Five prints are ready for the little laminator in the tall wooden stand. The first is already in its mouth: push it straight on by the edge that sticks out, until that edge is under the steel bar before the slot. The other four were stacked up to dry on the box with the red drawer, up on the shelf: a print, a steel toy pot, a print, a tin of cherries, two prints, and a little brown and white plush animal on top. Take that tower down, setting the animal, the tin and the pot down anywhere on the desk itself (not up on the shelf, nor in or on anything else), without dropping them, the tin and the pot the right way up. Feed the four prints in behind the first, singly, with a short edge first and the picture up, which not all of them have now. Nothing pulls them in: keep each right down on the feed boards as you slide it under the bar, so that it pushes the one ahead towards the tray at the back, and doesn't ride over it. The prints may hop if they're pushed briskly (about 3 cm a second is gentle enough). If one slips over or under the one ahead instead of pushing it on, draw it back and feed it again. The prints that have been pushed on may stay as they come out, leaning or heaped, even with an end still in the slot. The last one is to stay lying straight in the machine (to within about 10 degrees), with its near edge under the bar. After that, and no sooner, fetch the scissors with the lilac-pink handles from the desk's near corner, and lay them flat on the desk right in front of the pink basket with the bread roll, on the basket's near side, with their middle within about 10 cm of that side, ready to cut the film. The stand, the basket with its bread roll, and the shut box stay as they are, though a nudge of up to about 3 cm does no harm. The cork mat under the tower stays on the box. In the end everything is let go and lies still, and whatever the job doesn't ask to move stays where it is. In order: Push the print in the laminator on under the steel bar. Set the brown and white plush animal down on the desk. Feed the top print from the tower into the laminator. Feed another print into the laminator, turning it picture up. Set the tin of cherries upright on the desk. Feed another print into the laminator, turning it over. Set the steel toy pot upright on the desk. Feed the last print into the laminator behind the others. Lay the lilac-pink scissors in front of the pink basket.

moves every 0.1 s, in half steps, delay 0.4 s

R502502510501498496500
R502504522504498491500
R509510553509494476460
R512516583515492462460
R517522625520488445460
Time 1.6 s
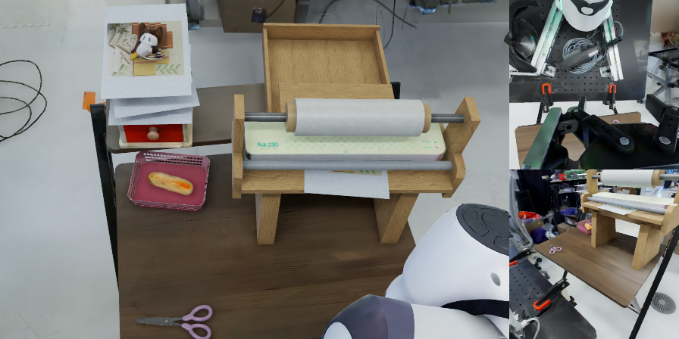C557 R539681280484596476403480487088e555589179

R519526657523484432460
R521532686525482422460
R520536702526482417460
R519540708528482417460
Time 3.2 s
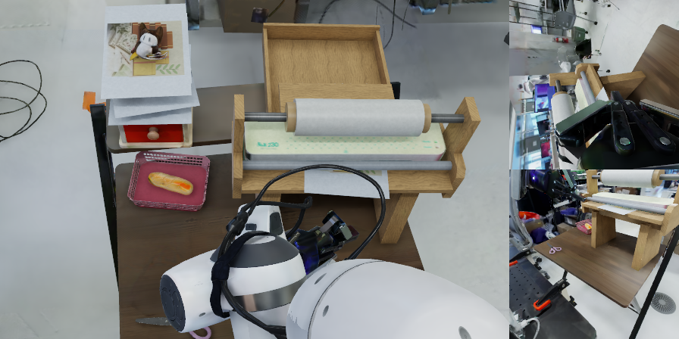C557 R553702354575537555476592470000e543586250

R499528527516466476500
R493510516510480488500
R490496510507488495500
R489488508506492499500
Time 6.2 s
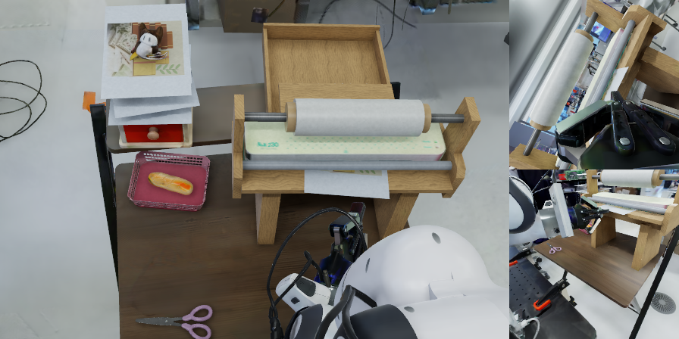C557 R559714372532498595545588487000e547600273

R503526536493502495500
R501526535491502498500e483520518
R499526535491502498500e479520516
R497524535493502497500
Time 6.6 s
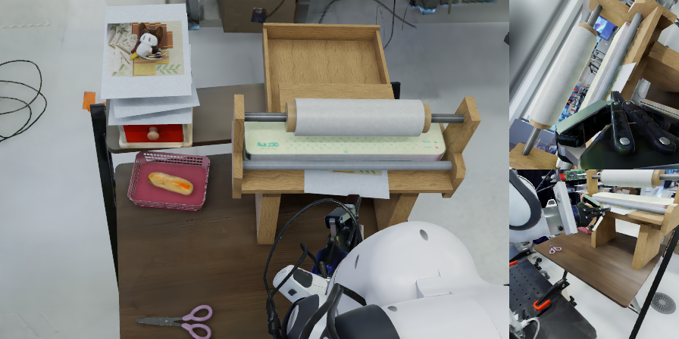C557 R558713376530497595546588488000e545601274

R499524535494502499500
R502528532494504499500
R504528532494504499500
R505528534494504499500
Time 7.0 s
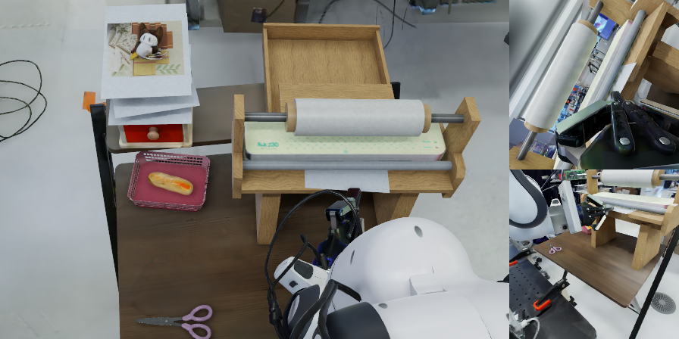C557 R558713380530498595547587487000e543601274

R503528534494504499500e482522520
R503528534494504499500e479522518
R501526535494504499500
R500526533494504501500
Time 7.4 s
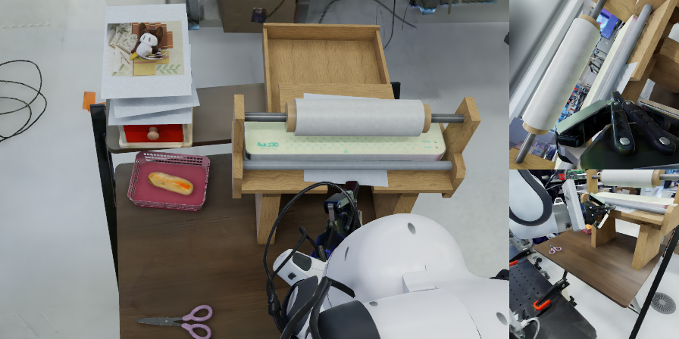C557 R557713383530498595547587487000e542602275

R502528532494504501500
R505528527494506501500
R505528526494506501500
R505526524494504501500e481520516
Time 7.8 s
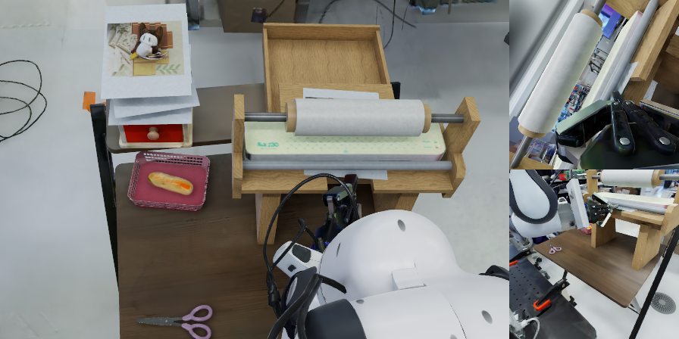C557 R557713386529498596548587487000e541603276

R504522522496504501500e482518514
R502520520
R502518518
R502518518
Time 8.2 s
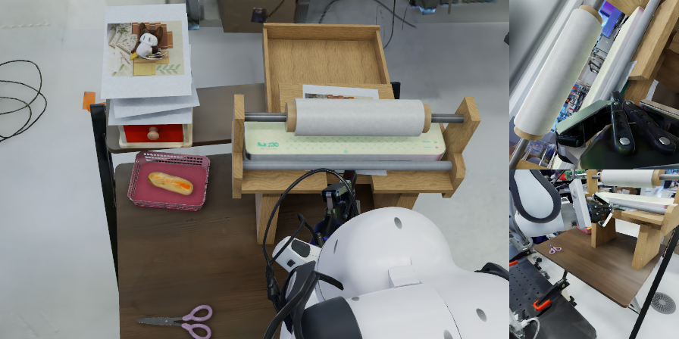C557 R557714389530498596548587487000e540604277

R502516518
R501514516
R501510514
R502504508
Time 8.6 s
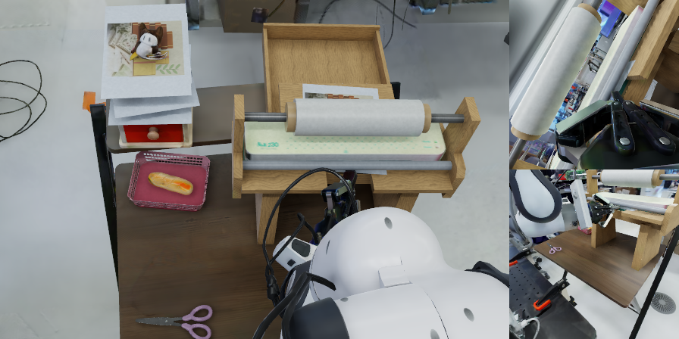C557 R557714389529499596548586486000e539605277

R501500504
R501502504
R501502504
R501502504
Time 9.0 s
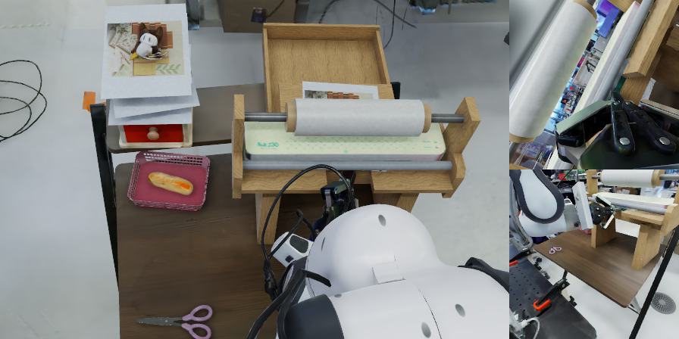C557 R557716391531500595547587485000e538606278

R501502504
R501502504
R501502504
R501502504
R501502504
R501502504
R501502494
R501502484
R502502451
R502502420
R495498391497500496500
R487488374497502496500e482452449
R461466387493502493540e480438431
R437446407488504490540
R403424432480506483540
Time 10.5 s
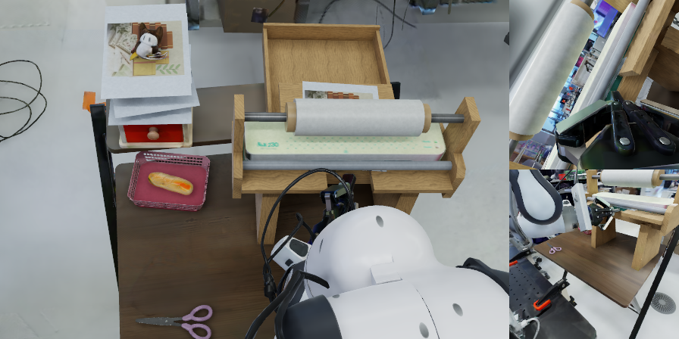C557 R558718388531501595547587484000e537606278

R380414448471506477540
R355404457462508473540
R344400462457508470540
R340400466457508468540
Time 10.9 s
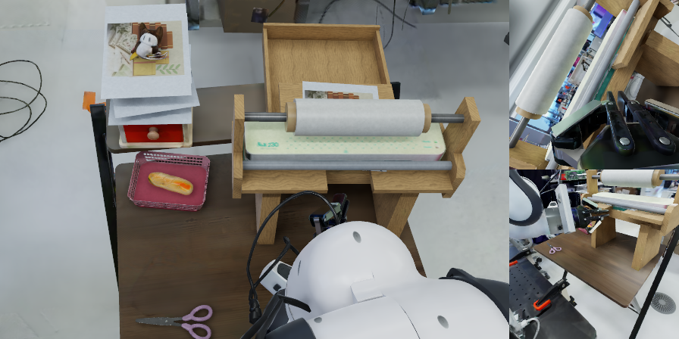C557 R551717377533504594549585480017e534602272

R342404472455506466540
R351412487454500464530
R358420502453494460521
R369426530455478456513
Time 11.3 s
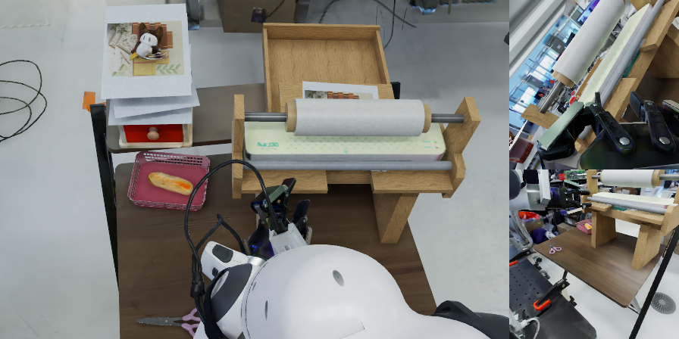C557 R528705375539515591556574463053e531593260

R380432552454466454500
R392438581454448452500
R398442602453436450500
R407450616453428450500
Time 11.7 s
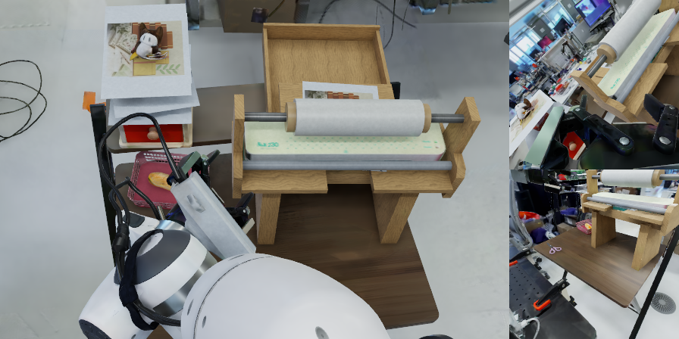C557 R501690375542527586566556450086e529589252

R416458621456428452500
R447480590468448463500
R452492577475456468500
R448502565476458470500
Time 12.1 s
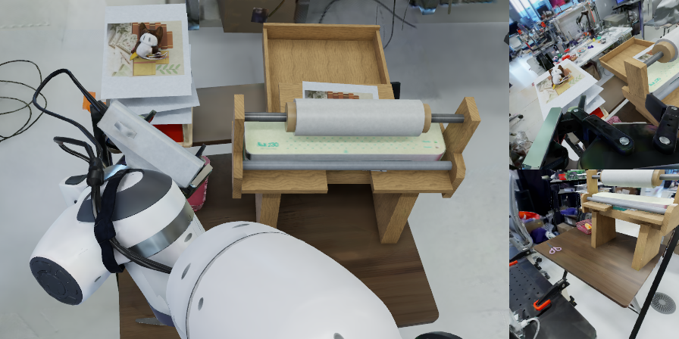C557 R480677386525539588587531462087e529590253

R453508550478464474500
R463506540482470479500
R482514524489482486500
R496522509492488489500
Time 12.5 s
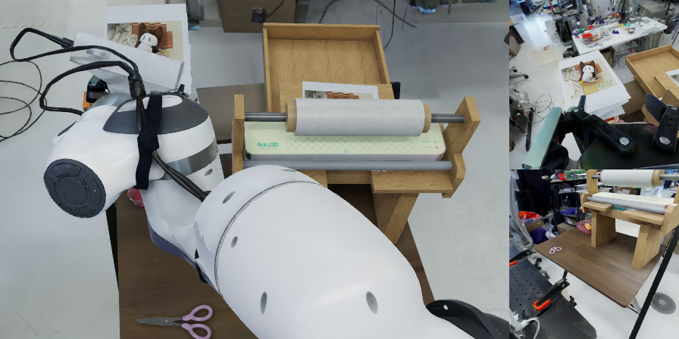C557 R471669401508550586598511485087e530593260

R504526499492494491500
R507526495493496493500
R509524492493498493500
R510524490495498493500
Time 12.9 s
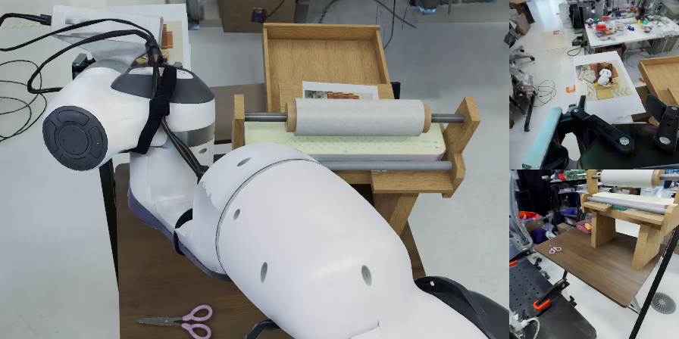C557 R464667407501555583600503497087e529597265

R511522492495498495500
R511518492
R508510490
R506504491
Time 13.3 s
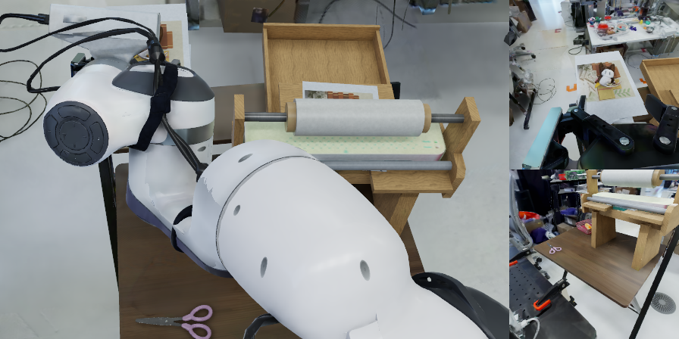C557 R464667408500556583600502499087e529598266

R504500491
R505496493
R505494495
R505494495
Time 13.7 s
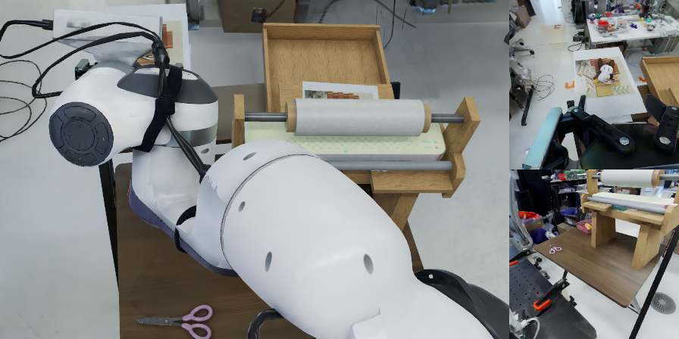C557 R465670408500557582600500500087e530598267

R505494495
R505496497
R504498497
hold
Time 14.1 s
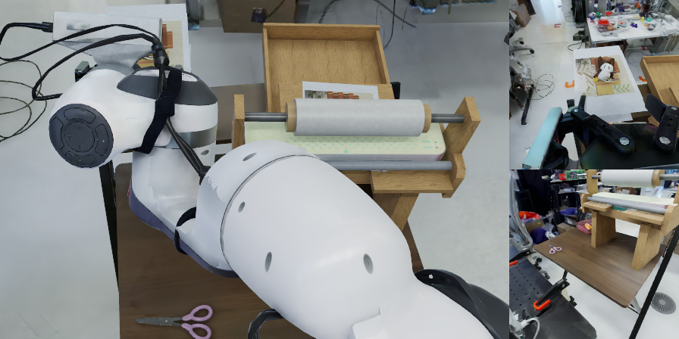C557 R464671407500558582600500500087e530598267

hold
hold
hold
hold
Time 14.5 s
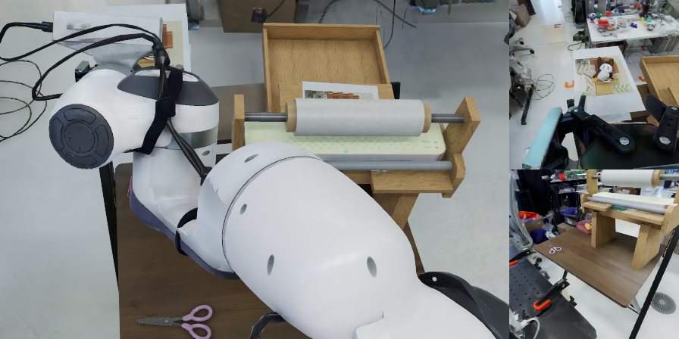C557 R465670407500558582600500500087e530598267

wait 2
R498504511
R498508519
R497520545
R494532571
R488544596
R483552611
R481544598
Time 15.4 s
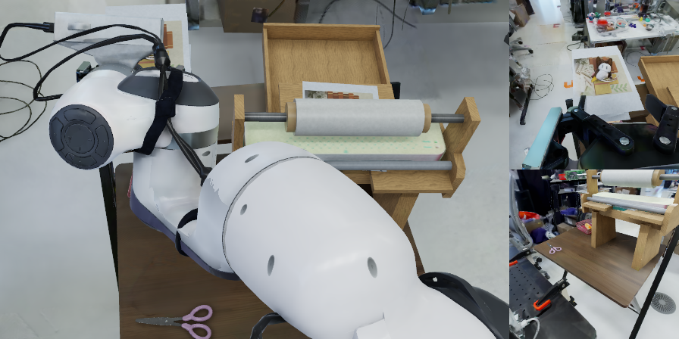C557 R465670407500558582600499500087e530598266

R479540590
R478532582
R479530580
R481530577
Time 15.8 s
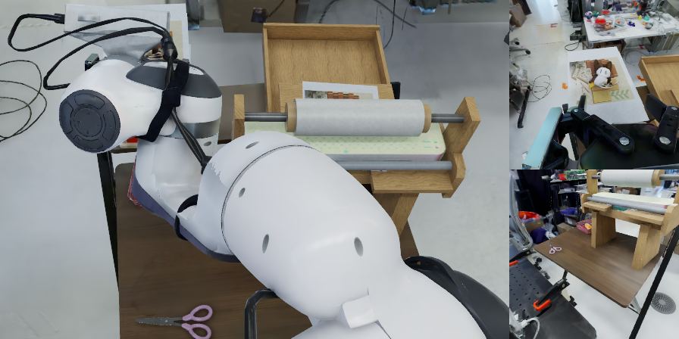C557 R467675415502558581600500498087e529604273

R483534577
R484536575
R485532566
R487528560
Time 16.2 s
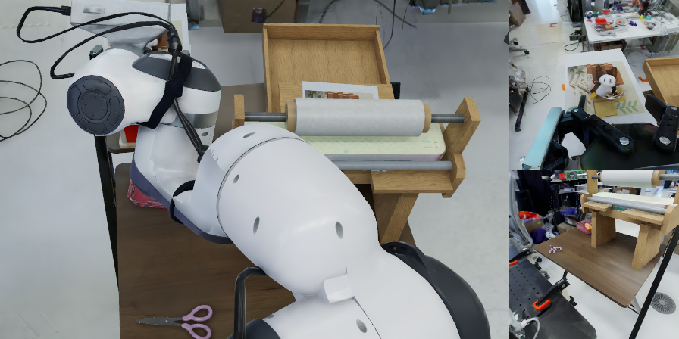C557 R466679424502558581600500498087e527612280

R487518545
R488512533
R489508525
R489506518
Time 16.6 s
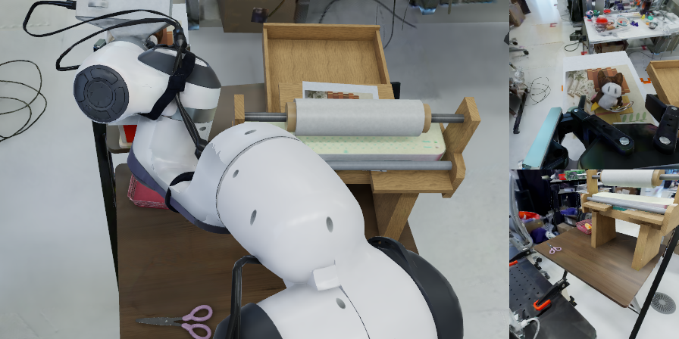C557 R465683432501558581600500498087e526620285

R491506516500498500460
R493506514500498498460
R494508511500498500460
R496506509500498500460
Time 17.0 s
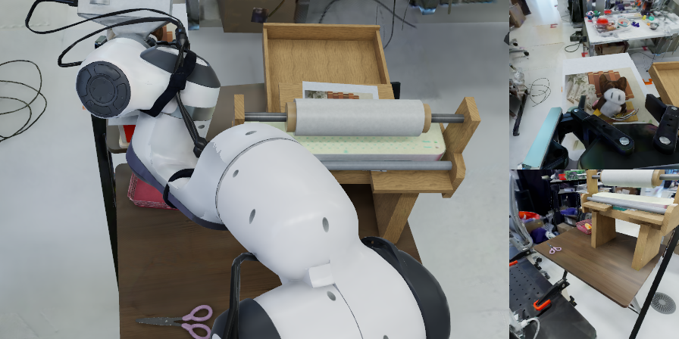C557 R465684435501558582600500499087e525625287

R497504507500500500460
R498500502500500500460
R498498500500500500460
R499498496500500500464
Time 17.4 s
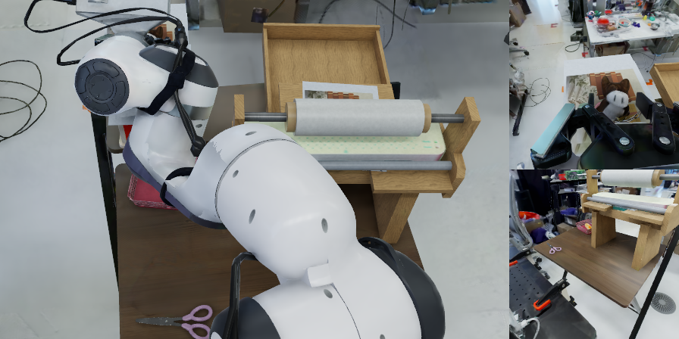C557 R464685436501558582600500499060e525627288

R499492496500500500466
R501484496500500500466
R501464496500500500466
R503444495
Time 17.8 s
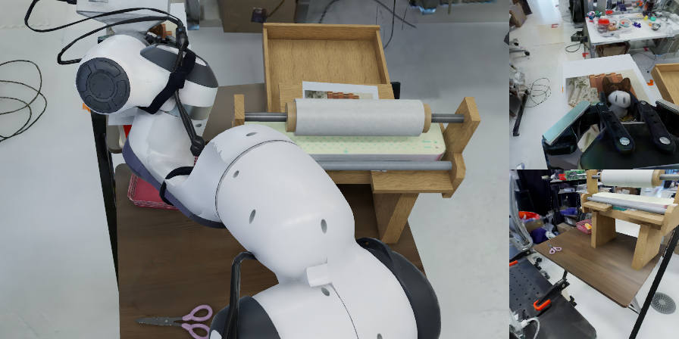C557 R464685437500558582600500499035e525628289

R505428495
R505420493
R506432491
R506448489
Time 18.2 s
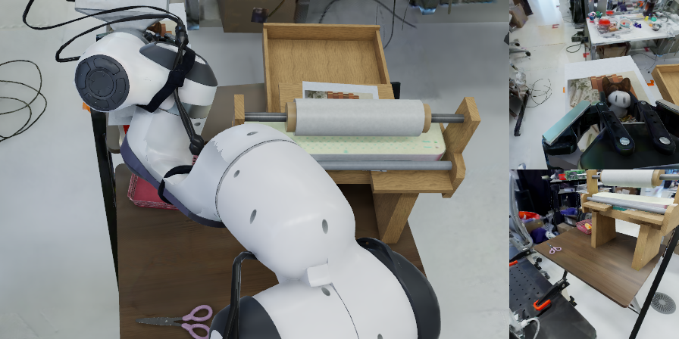C557 R463683437500558582600501500035e525628289

R506472489
R506486489
R506494489
R506496489
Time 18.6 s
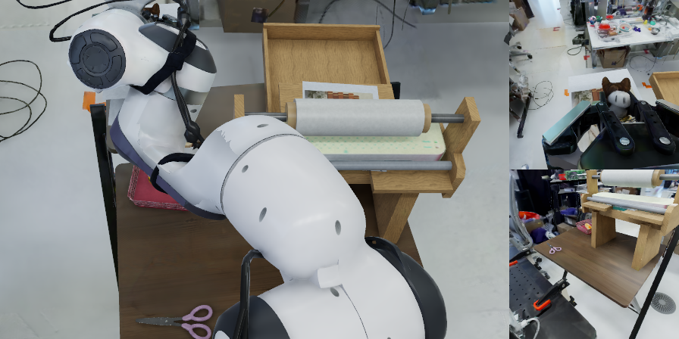C557 R463673438500557582600501500035e526626288

R504496489
R504496489
R504496489
R504496489
R504498491
R505500493
R503502495
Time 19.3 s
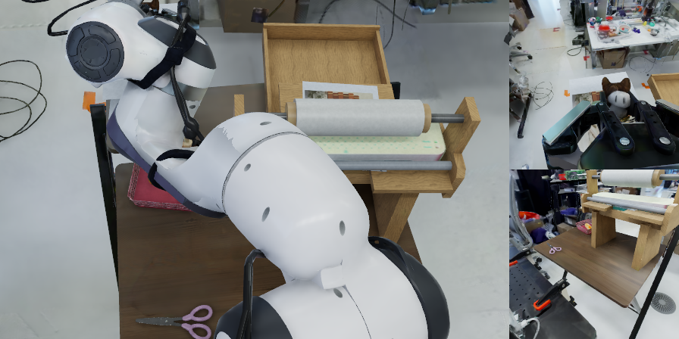C557 R463671438500557582600501500034e526625288

R504502499
hold
hold
hold
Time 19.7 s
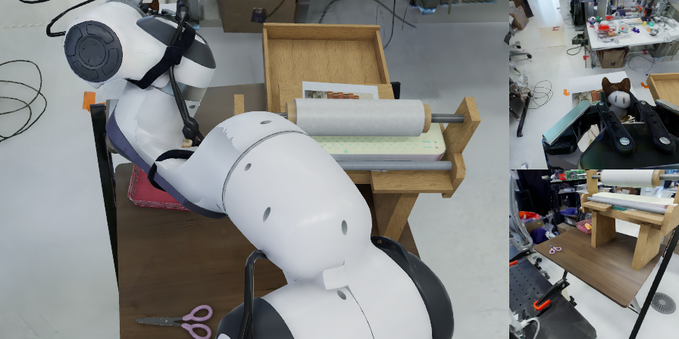C557 R464670437500558582600500500034e526623287

hold
hold
hold
hold
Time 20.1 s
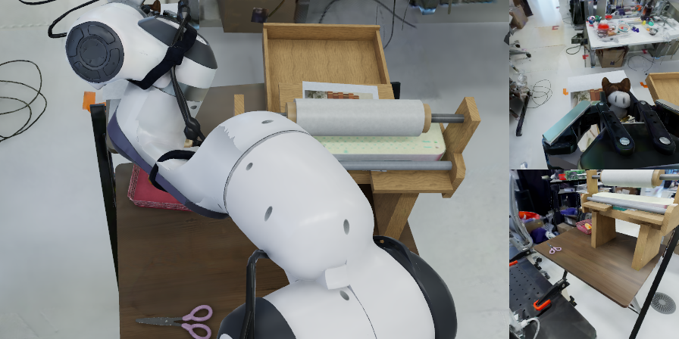C557 R464671436501558581600500500034e527622286

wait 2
R498498492
R498498480
R502498449
R504496420
R510494376
R517492340
R525492307
R531494286
R536512289
